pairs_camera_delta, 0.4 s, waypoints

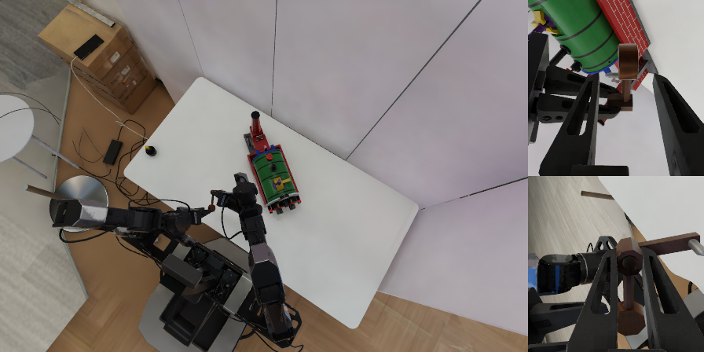R -169 62 1110, -74 -30 60, 59 12 80, 18. L -209 122 1091, 61 -15 78, -79 -4 61, 38. Camera 1323, 0 -26 -97

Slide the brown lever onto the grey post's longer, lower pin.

R: rotation rx=-0.1 ry=+0.0 rz=+0.0 grip=-18 | L: position x=+18 y=-4 z=+26 rotation rx=+0.0 ry=-0.4 rz=-0.1 grip=+1
